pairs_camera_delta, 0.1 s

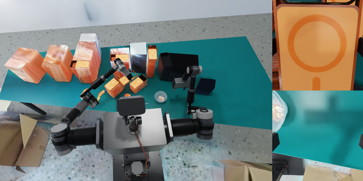R 367 -5 1340, 0 46 89, 100 -9 4, 82. L -73 -120 1406, 21 32 92, 66 65 -37, 78. Camera 1401, -2 -46 -89

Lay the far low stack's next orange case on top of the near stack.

R: position x=-2 y=+2 z=+0 | L: position x=-80 y=+18 z=-3 rotation rx=+0.4 ry=-1.6 rz=-3.1 grip=-6
